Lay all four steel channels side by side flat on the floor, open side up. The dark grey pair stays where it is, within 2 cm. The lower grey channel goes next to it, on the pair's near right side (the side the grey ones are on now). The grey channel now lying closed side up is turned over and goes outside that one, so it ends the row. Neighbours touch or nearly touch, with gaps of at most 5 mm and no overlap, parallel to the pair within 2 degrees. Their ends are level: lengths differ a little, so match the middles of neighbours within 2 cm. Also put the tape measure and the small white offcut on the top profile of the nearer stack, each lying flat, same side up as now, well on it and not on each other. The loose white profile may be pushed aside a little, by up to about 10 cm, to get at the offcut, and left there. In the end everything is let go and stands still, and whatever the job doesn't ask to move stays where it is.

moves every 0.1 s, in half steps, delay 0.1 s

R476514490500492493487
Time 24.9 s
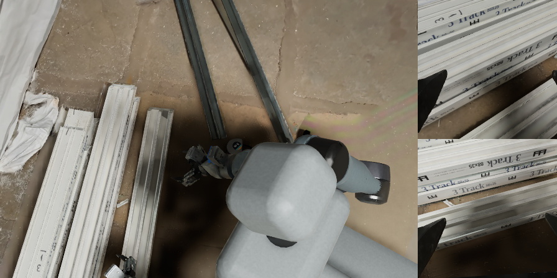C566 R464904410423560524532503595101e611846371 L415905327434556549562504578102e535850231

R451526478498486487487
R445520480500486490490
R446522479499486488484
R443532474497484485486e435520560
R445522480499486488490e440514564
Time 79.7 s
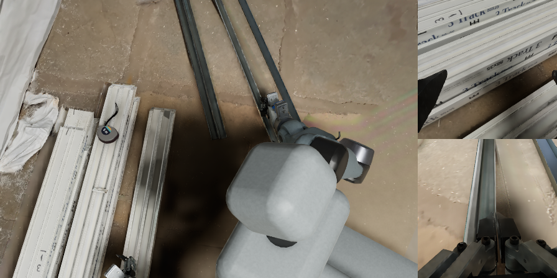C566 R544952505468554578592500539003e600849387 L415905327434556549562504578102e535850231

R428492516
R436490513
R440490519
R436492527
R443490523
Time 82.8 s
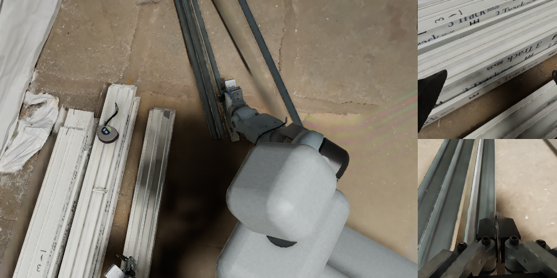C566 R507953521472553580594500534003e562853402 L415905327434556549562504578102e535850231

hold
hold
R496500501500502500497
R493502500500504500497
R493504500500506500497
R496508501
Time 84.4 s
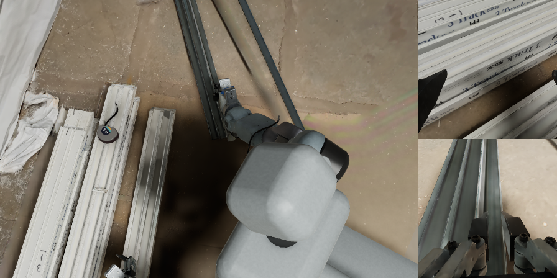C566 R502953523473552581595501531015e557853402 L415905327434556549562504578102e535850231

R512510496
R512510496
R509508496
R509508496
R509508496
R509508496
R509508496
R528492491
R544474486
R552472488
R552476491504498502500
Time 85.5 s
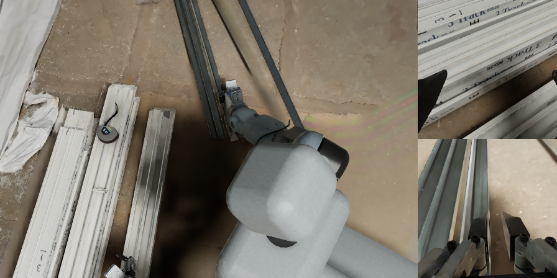C566 R510952520476554580596500529015e567854399 L415905327434556549562504578102e535850231

R542488490
R542490490
R548488489502496503500
R546492490
R548492489
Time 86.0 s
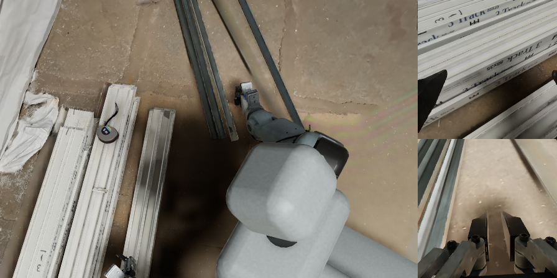C566 R525951516475554580595500530015e581854395 L415905327434556549562504578102e535850231

R548486489
R551490489503496501500
R551492489
R554490487
R552490488
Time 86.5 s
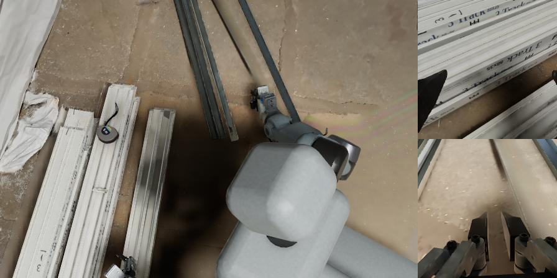C566 R540950512474553580595500531015e593851391 L415905327434556549562504578102e535850231

R552492488501496502500
R554490487
R560492488
R556492486
R559490486
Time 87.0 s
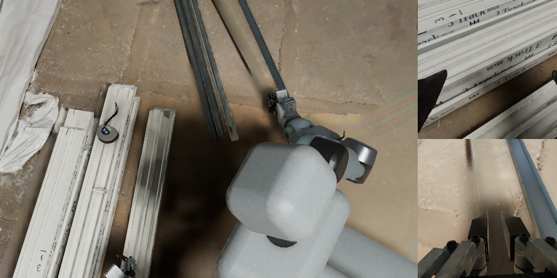C566 R556950508473553580595500532015e603848387 L415905327434556549562504578102e535850231

R557492487501496502500
R531494493
R527494496
R524492496
R527494496
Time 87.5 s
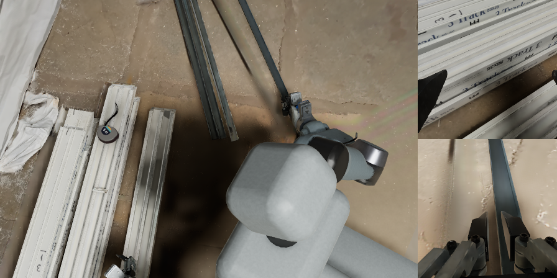C566 R569950505471553580594500534015e609845384 L415905327434556549562504578102e535850231

R519494496
R513494498
R510494500
R507494500
R506494501
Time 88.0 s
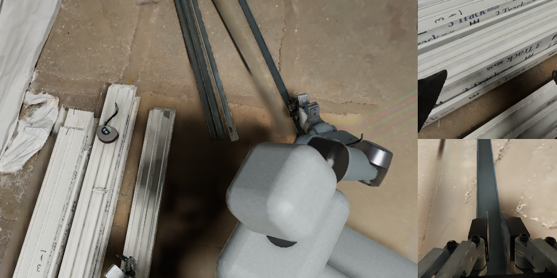C566 R575950503472553580594500534015e612843383 L415905327434556549562504578102e535850231

R507494500
R507494500
R501494502
R495494503
R491494504
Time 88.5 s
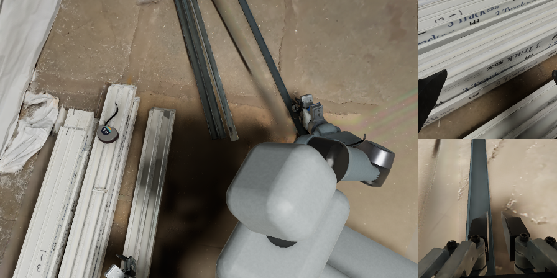C566 R578950502472553580594500534015e613842383 L415905327434556549562504578102e535850231

R491494504
R492494503
R494496502
R497498502
hold
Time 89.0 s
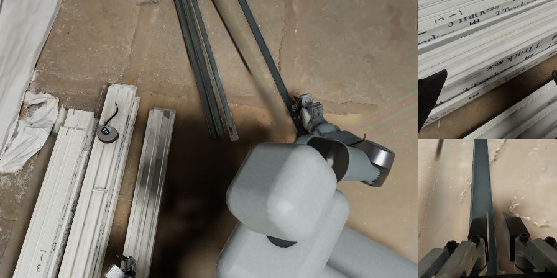C566 R577949503471553580594500534015e612843383 L415905327434556549562504578102e535850231

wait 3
R498506501
R497512499
R498514497
R499516496
R501520494
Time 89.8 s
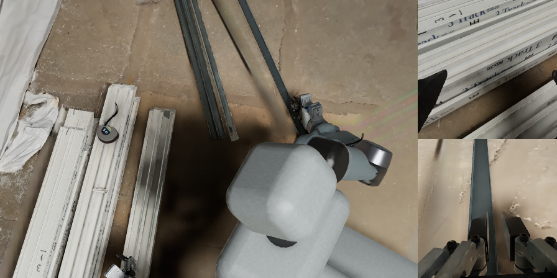C566 R577950504471552580594500534015e611843384 L415905327434556549562504578102e535850231

R501518494
R501518494
R499518496
R498516494
R498512494
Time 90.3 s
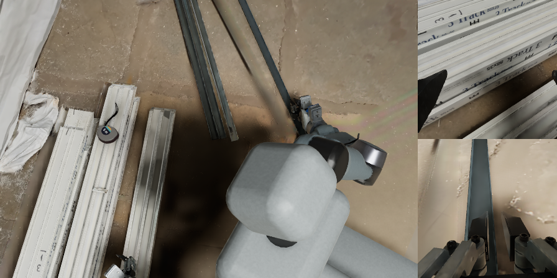C566 R577953504471552580594500534015e608845385 L415905327434556549562504578102e535850231

R499510496
R499510496
R498510494
R498510494
R498508494
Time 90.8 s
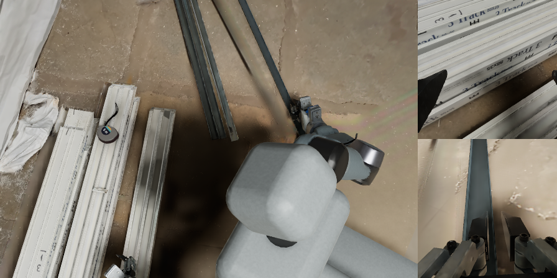C566 R577955504471552580594500534015e606846385 L415905327434556549562504578102e535850231

R499508496
R498510494
R498510494
R500500500
R500500500500500500500
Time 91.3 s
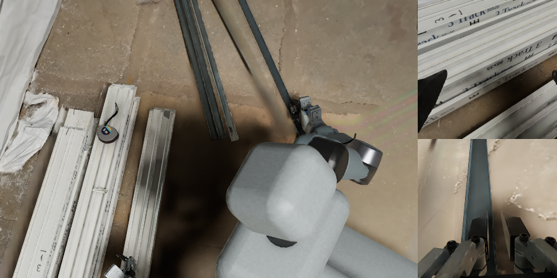C566 R577955504471552580594500534015e605847386 L415905327434556549562504578102e535850231

hold
R501504497
R498502497
R498500497
R499502496500500500484
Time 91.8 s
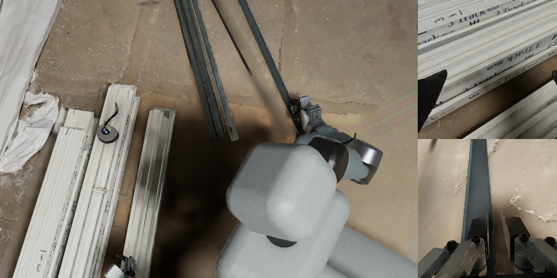C566 R577955505471552580594500534015e605847386 L415905327434556549562504578102e535850231

R505504497500500500484
R505502497500500500492
R505502497
R503502498
R503502498
R503502498
R503502498
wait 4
R500492500497500499498
R498482501496500498498
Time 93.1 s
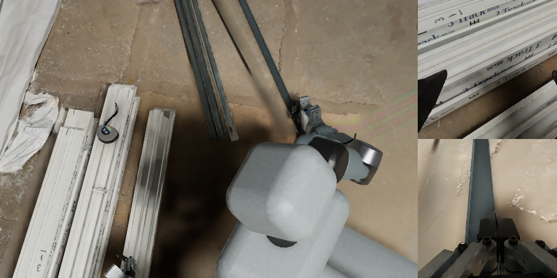C566 R576955504470552580594501534002e606846386 L415905327434556549562504578102e535850231

R481472508498496497498
R464464518502492499498
R438468531504490502498
R420478536505488504498
R407482538505490504498
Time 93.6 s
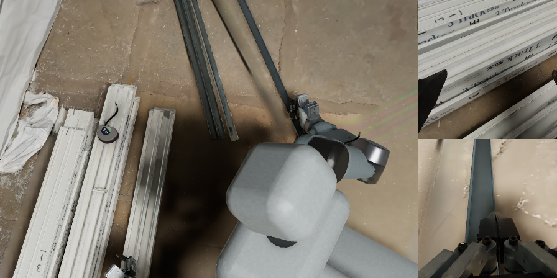C566 R572953504470555578593499536002e609844386 L415905327434556549562504578102e535850231

R410482538504494502498
R437482529
R436480530
R425482532
R435480528503496505498
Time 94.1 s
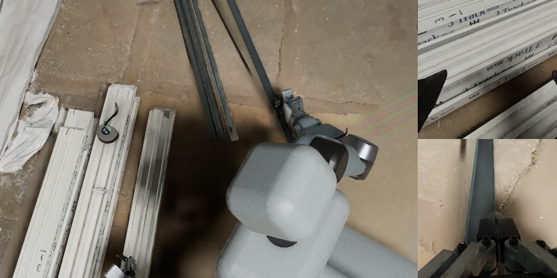C566 R558953509469555577592499538002e602847390 L415905327434556549562504578102e535850231

R435480528503498505498
R428486530
R435482526
R433482527504496502498
R428486530
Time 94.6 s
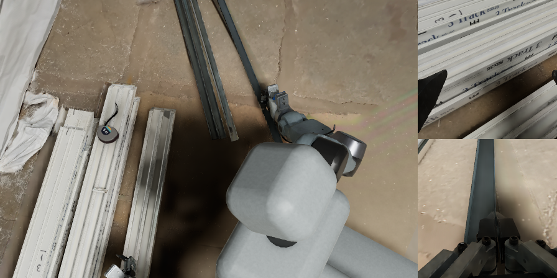C566 R546952514469555578593500538003e595849393 L415905327434556549562504578102e535850231

R435482526
R436480527
R428484530
R438482526
R442484526504500502497
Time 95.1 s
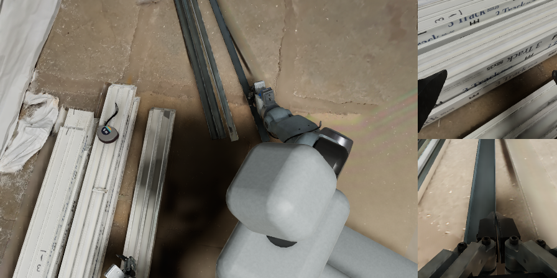C566 R533952518469555577593500538003e586851397 L415905327434556549562504578102e535850231

R447490525
R437486525503500505497
R459484521
R467486518504500502497
R465488520
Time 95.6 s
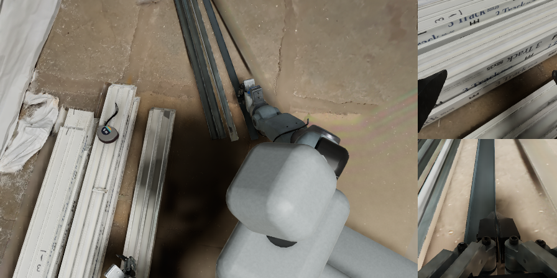C566 R525954521470555578593500536003e577853400 L415905327434556549562504578102e535850231

R459486519504500502498
R467486518
R469486519
R470488516504500502498
R469488514
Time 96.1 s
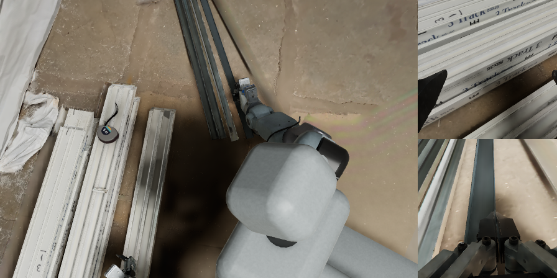C566 R521954523472554579594499534002e571853402 L415905327434556549562504578102e535850231

R469490512
R474490511
R477490506
R479490505
R481490504
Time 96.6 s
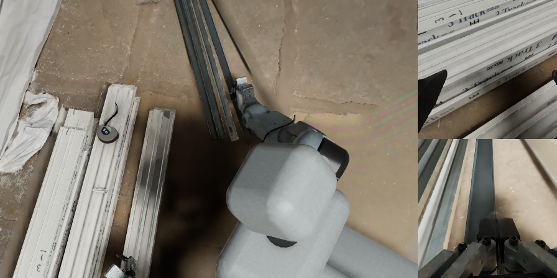C566 R519954524473554580595499533002e567853403 L415905327434556549562504578102e535850231

R481488504
R481490504
R483490504
R492490506
R495492506
R496492505
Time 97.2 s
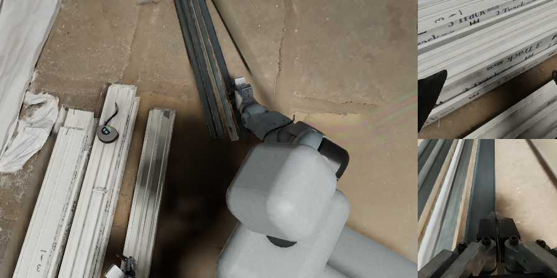C566 R517954524471554579594500534003e567853403 L415905327434556549562504578102e535850231

R499494506
R501496504
R502498503
R502498503
R502498503
hold
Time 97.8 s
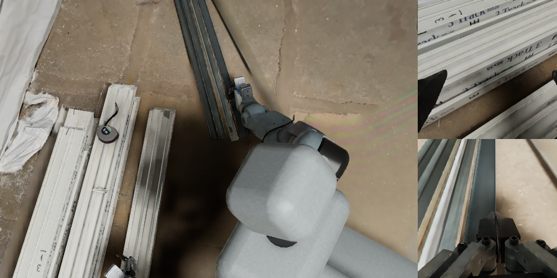C566 R516953524471553579594500534003e567852403 L415905327434556549562504578102e535850231

hold
hold
hold
R496504501500502500497
R492508498500504500497
R487510495498504501497
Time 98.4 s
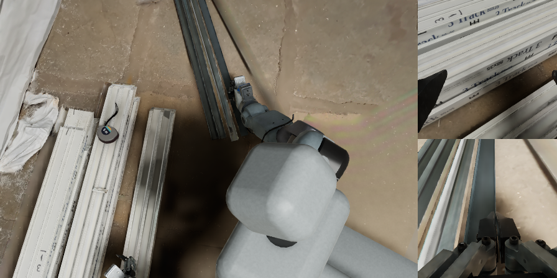C566 R516953525472553580594500534003e566852403 L415905327434556549562504578102e535850231

R488510489497504499497
R490508490499506498498
R486508490
R483508490
R483508490497502499498
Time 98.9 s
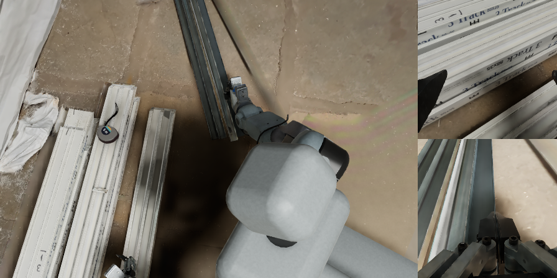C566 R514954525475552581595500530002e562853403 L415905327434556549562504578102e535850231

R486506490
R489506491
R494506492
R494506492
R494506492
R494506492
R494506492
R497506492
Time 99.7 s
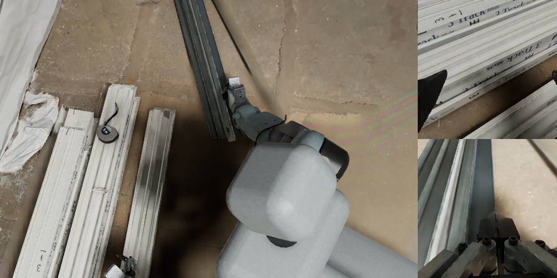C566 R512954525476553581596500529002e561853403 L415905327434556549562504578102e535850231

R498506494
R498506494
R501508494
R502510496500502500498
R502508499
R502508499
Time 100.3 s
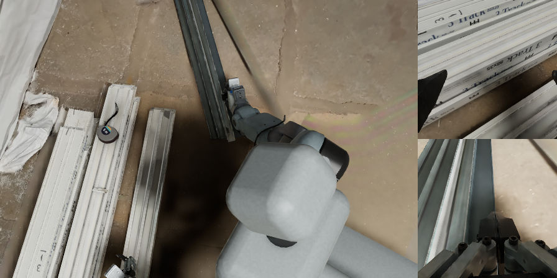C566 R512954524476552582596500528002e560853403 L415905327434556549562504578102e535850231

R503508498497500499516
R500500500500500500516
R500500500500500500512
R507502500
R510504500
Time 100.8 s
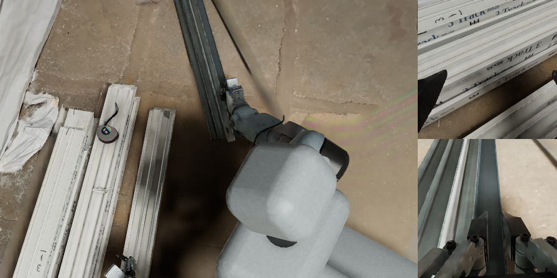C566 R510954524475552582596500529016e560853403 L415905327434556549562504578102e535850231

R510504500
R510504500
R513488501
R513474501
R511454505
R513442508
R513438491503502501512
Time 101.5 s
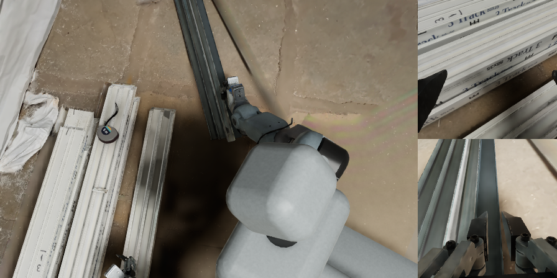C566 R511949523475553581596500529016e569854400 L415905327434556549562504578102e535850231

R515436475503502501512
R512440458501500502524
R516438453501500502518
R516438445501500502528
R516436443503500501520
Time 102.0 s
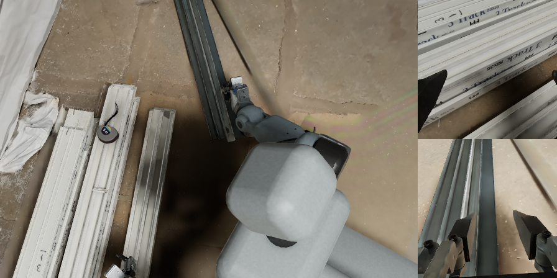C566 R514935513475553581596500529045e587854391 L415905327434556549562504578102e535850231

R517434437502500499531
R515434431500502500522
R510456462501502502514
R503482491
R509496506
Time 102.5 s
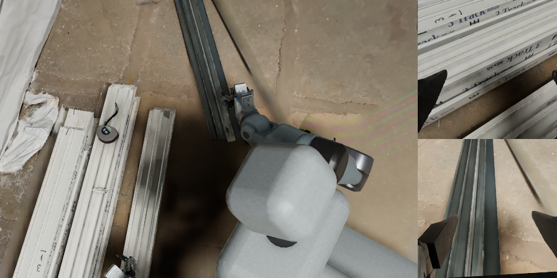C566 R516922499475553581596500529079e600851382 L415905327434556549562504578102e535850231

R511500505
R511500505
R507502503
R504500502
R504500502
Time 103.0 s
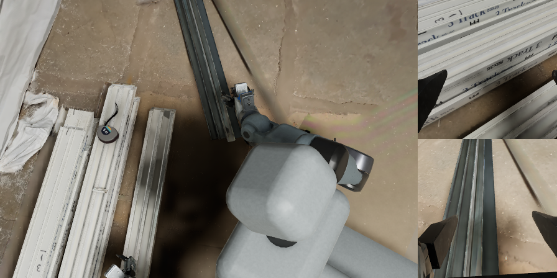C566 R517922499476553582596500529080e600851382 L415905327434556549562504578102e535850231

hold
hold
hold
hold
hold
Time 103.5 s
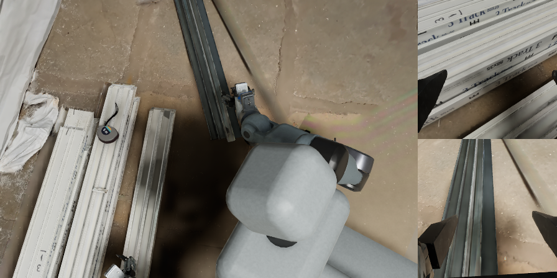C566 R517922499476552582596500528080e600851382 L415905327434556549562504578102e535850231

hold
hold
hold
hold
hold
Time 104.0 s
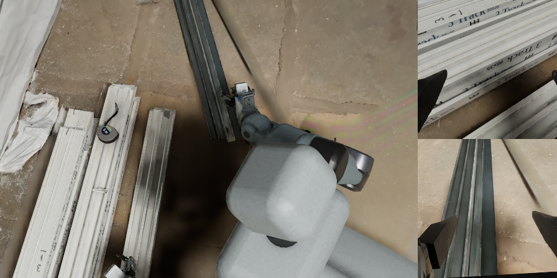C566 R517922499476552582596500528080e600851382 L415905327434556549562504578102e535850231

hold
hold
hold
hold
hold
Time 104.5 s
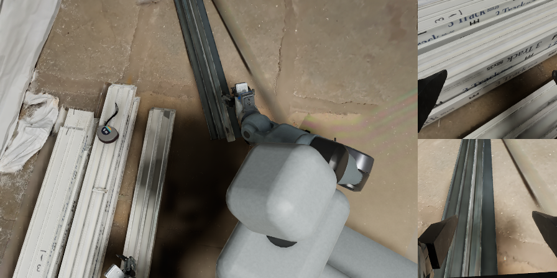C566 R517922499476552582596500528080e600851382 L415905327434556549562504578102e535850231

done
